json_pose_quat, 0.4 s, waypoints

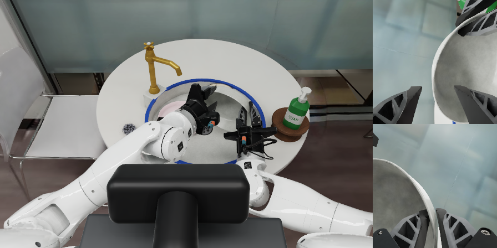R 519 -196 225, 97 -5 23, -14 -91 39, 5. L 531 -91 264, 81 -54 -22, -33 -12 -94, 38. Camera -54 -11 818, 65 0 -76, 1 -100 0
{"right": {"position": [0.519, -0.196, 0.225], "rotation": [0.179, 0.611, 0.110, 0.763], "gripper": 0.005}, "left": {"position": [0.531, -0.091, 0.264], "rotation": [0.212, -0.463, 0.629, -0.587], "gripper": 0.038}}

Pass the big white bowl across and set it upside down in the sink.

{"right": {"rotation": [0.180, 0.611, 0.110, 0.763], "gripper": 0.000}, "left": {"position": [0.551, -0.106, 0.261], "rotation": [0.212, -0.462, 0.627, -0.590], "gripper": 0.000}}
